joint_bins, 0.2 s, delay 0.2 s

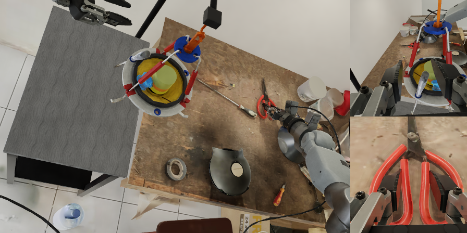R joints 6 37 -79 32 94 -7 -29, 689 -579 11, 70 10 -71, 14 -99 0, 36. L joints -28 -19 58 -92 -77 9 56, 518 140 411, 25 -92 -29, -97 -25 -1, 36. Camera 82 235 926, 40 -37 -84, 11 -89 44

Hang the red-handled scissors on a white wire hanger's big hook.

133 112 133 156 139 128 144 0 128 128 128 128 128 128 128 92
